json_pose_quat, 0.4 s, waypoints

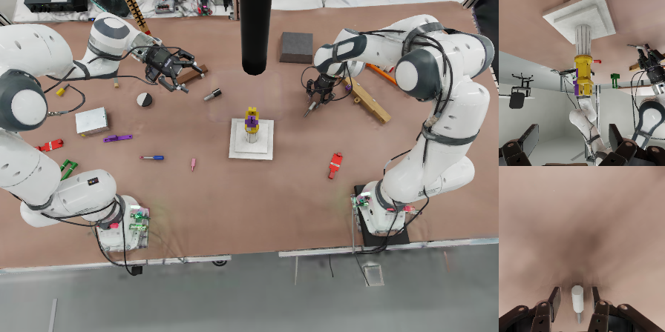R 456 -321 17, -31 26 -91, -64 -77 0, 39. L 399 169 319, -49 -81 -32, 86 -51 -1, 84. Camera -177 11 1164, 29 -1 -96, -6 -100 0
{"right": {"position": [0.456, -0.321, 0.017], "rotation": [0.069, -0.921, 0.331, 0.195], "gripper": 0.039}, "left": {"position": [0.399, 0.169, 0.319], "rotation": [0.284, 0.706, 0.403, -0.509], "gripper": 0.084}}

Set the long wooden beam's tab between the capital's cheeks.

{"right": {"position": [0.467, -0.343, 0.048], "rotation": [0.067, -0.931, 0.309, 0.185], "gripper": 0.078}}
